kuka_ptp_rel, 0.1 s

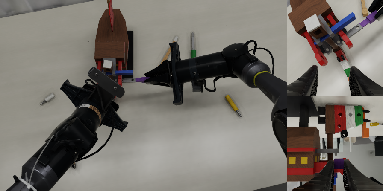R joints 9 120 -72 80 63 54, 388 -43 136, 10 90 -43, -99 11 0, 11. L joints -40 89 -60 28 32 -14, 341 82 189, 61 -18 -77, -61 -73 -32, 39. Camera 76 18 904, 33 -4 -94, -13 -99 0

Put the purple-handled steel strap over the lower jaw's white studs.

R: PTP_REL {A1 -0.08, A2 0.09, A3 -0.02, A4 -0.01, A5 0.06, A6 -0.10}
R: GRIP(0.0)
L: GRIP(40.0)
